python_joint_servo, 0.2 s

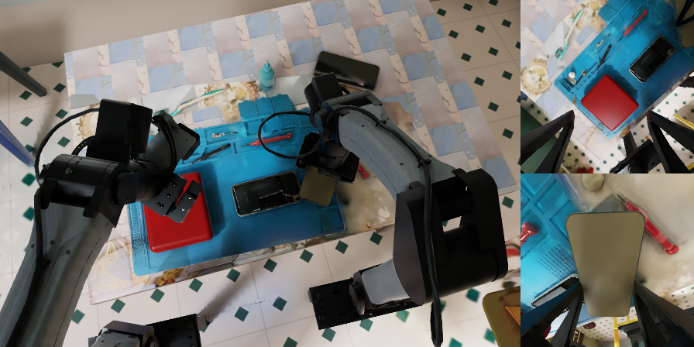R joints 4 94 58 -56 0 36, 262 -197 48, -3 1 -100, -52 -86 1, 67. L joints -22 77 69 -63 6 22, 264 98 176, 26 -20 -94, -70 -71 -4, 98. Camera 48 -16 798, 30 -6 -95, -21 -98 0
right.servo_j([0.078, 1.642, 1.009, -0.974, -0.005, 0.626])
right.gripper.move(0.067)
left.servo_j([-0.379, 1.349, 1.205, -1.101, 0.096, 0.392])
left.gripper.move(0.098)

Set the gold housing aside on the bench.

right.servo_j([-0.025, 1.624, 1.017, -0.975, 0.000, 0.445])
right.gripper.move(0.056)
left.servo_j([-0.433, 1.381, 1.179, -1.053, 0.113, 0.436])
